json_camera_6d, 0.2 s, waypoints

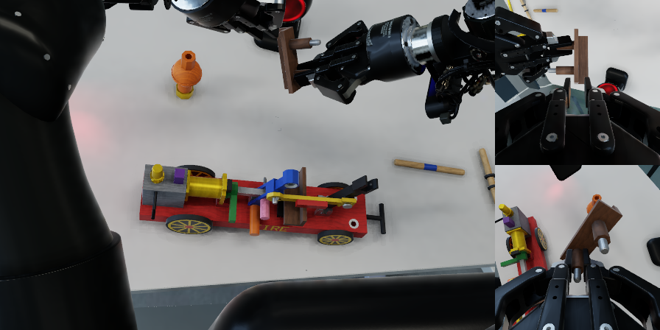R 82 -127 802, -75 12 65, 31 -80 51, 15. L 22 -176 740, 48 12 87, -87 -3 49, 20. Camera 883, 16 -42 -89
{"right": {"position": [0.082, -0.127, 0.802], "rotation": [-0.578, -0.589, -0.565, 0.313, -0.799, 0.513], "gripper": 0.015}, "left": {"position": [0.022, -0.176, 0.740], "rotation": [-0.083, 0.992, -0.095, -0.872, -0.026, 0.489], "gripper": 0.020}}

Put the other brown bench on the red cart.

{"right": {"position": [0.076, -0.126, 0.797], "rotation": [-0.577, -0.590, -0.565, 0.310, -0.798, 0.516], "gripper": 0.000}, "left": {"position": [0.022, -0.177, 0.740], "rotation": [-0.086, 0.992, -0.091, -0.874, -0.031, 0.486], "gripper": 0.020}}
